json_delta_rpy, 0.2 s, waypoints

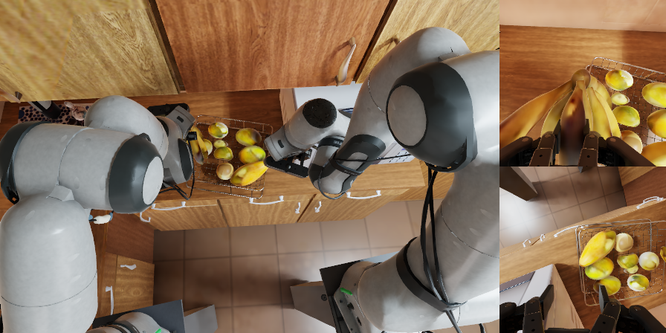R 431 -177 344, 15 12 -98, 45 87 18, 61. L 581 133 275, 38 -4 -92, -10 -100 1, 28. Camera 67 -4 1306, 34 -7 -94, -20 -98 0

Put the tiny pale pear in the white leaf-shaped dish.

{"right": {"position": {"x": 18.4, "y": 25.6, "z": -13.8}, "rotation": {"roll": 3.5, "pitch": -1.6, "yaw": 1.1}}, "left": {"position": {"x": 3.7, "y": 36.2, "z": 5.7}, "rotation": {"roll": -0.1, "pitch": -0.5, "yaw": -0.2}}}
